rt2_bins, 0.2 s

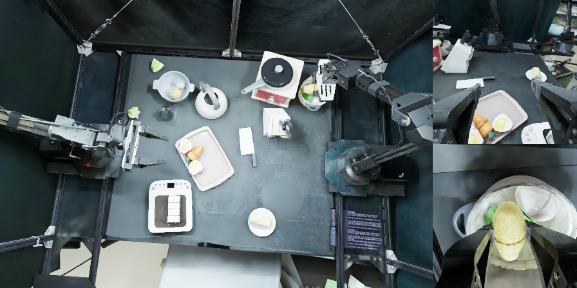R 292 -324 43, 7 1 -100, -100 -6 -7, 33. L -15 186 230, -5 -99 -9, -99 4 16, 62. Camera -159 23 1057, 20 1 -98, 7 -100 0

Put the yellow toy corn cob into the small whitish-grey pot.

0 128 128 124 128 128 128 161 128 128 128 128 128 128 0
